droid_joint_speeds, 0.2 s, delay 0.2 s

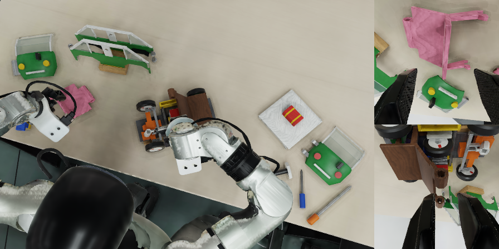R joints -92 -53 59 -13 -29 -53 67, 278 -20 156, 41 28 -87, -56 83 0, 23. L joints -65 117 -78 -24 9 -8 -41, 229 294 88, 39 6 -92, -80 51 -31, 58. Camera 55 -128 928, 28 11 -95, 36 -93 0

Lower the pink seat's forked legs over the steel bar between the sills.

[0.00, 0.00, 0.00, 0.00, 0.00, 0.00, 0.00, 0.73, 0.06, -0.17, -0.06, 0.15, 0.08, 0.04, 0.09, 0.65]
